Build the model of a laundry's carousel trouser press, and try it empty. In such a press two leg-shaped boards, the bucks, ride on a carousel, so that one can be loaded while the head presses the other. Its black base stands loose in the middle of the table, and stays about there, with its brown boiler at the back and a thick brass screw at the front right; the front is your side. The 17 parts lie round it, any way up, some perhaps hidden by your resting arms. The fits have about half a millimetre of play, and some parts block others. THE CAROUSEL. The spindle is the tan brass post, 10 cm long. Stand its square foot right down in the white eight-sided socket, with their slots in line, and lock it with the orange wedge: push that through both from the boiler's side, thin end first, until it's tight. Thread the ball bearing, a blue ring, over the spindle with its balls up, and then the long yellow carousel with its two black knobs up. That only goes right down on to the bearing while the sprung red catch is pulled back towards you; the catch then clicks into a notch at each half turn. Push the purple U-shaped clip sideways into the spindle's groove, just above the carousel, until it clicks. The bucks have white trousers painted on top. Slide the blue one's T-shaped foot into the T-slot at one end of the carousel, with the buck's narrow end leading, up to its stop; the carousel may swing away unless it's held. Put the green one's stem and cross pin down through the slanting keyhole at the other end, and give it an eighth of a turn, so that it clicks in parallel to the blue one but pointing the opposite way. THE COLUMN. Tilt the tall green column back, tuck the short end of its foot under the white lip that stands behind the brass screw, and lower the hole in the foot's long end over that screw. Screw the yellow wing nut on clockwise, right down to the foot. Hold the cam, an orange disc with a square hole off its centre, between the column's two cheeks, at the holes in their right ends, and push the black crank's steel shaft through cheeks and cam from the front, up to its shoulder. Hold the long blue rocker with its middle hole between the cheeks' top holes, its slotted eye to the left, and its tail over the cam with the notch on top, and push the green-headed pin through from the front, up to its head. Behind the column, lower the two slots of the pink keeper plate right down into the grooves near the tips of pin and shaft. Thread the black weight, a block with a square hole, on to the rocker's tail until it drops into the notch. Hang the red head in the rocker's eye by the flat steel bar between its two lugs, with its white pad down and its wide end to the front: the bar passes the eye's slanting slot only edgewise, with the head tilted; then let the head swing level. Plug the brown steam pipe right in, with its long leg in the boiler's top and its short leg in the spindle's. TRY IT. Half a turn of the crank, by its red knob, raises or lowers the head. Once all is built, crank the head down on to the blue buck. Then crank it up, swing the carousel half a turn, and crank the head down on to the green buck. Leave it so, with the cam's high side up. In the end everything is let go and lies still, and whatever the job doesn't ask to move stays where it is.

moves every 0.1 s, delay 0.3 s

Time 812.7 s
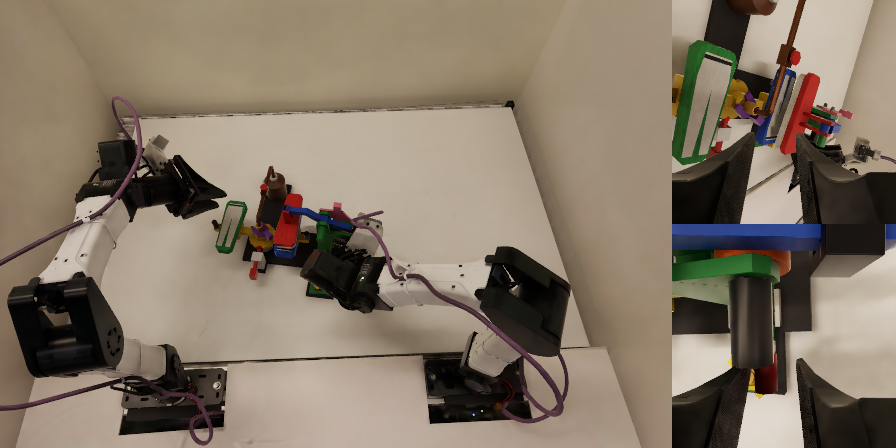C560 R498718350495566575595525484036 L435688375561558555557421520033

R497505496497497499500
R498504497498498499500
R498502498
hold
hold
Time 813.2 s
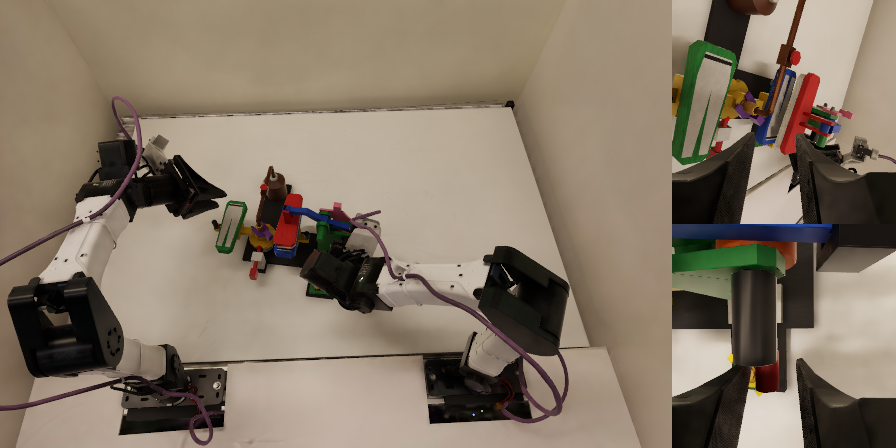C560 R497720349494568573596524486036 L435688375561558555557421520033

R499498500
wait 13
R499498501500500500495
R499498501500500500495
R499498501500500501495
R498498501500500501495
R498499501500500501495
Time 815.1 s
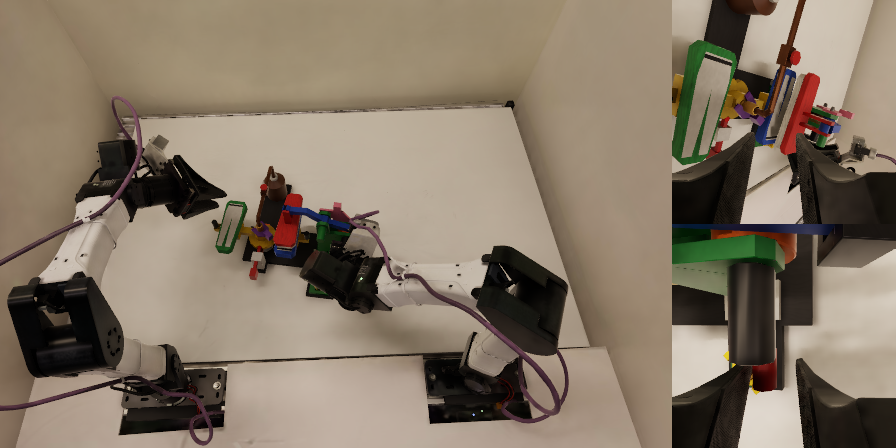C560 R497720348494568573596523486032 L435688375561558555557421520033

R498499500500500501495
R499499500500500501495
R499500500500500500495
R499500500500500500495
R499500500500500500495
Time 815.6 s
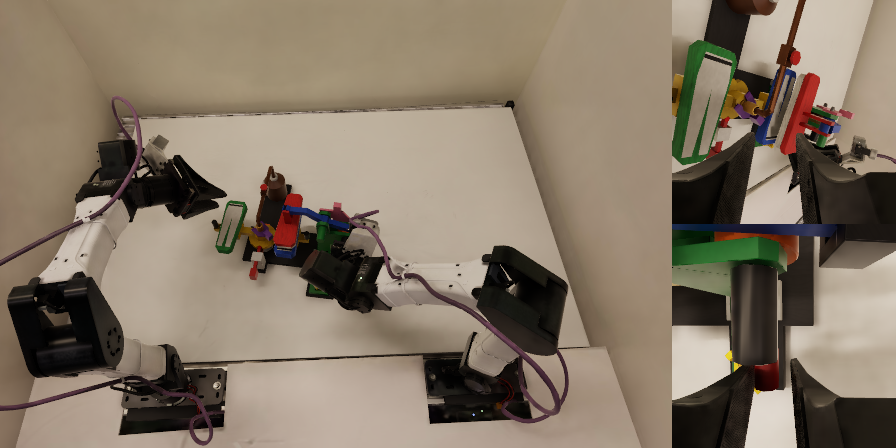C560 R497720348494568573596523486025 L435688375561558555557421520033

R500500500500500500495
R500501500500500500495
R500501500500500500495
R500501500500500500495
R500501500500500500495
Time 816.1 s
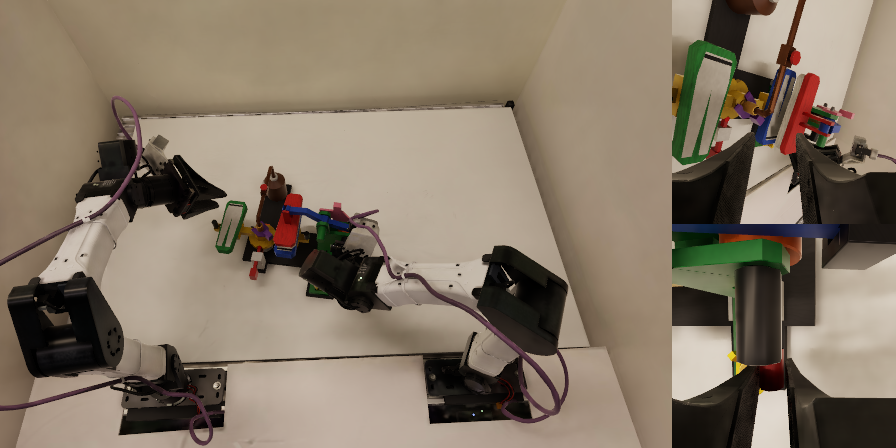C560 R496720349494568573596524486017 L435688375561558555557421520033

R501501500500500500508
hold
hold
hold
hold
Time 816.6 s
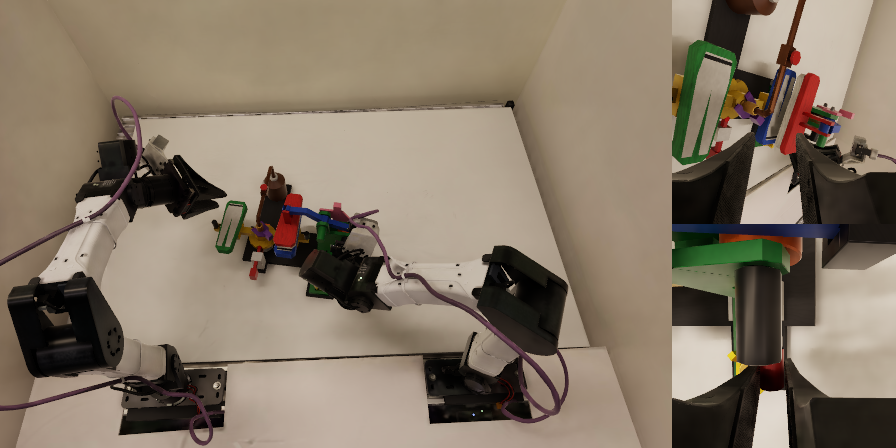C560 R496720349494568573596524486017 L435688375561558555557421520033

R506503498499499495500
R512504496498499490500
R520504494497499484500
R527505493496499479500
R527502495497499479500
R525499496497499481500
R512493499499498492500
R499488502500497502500
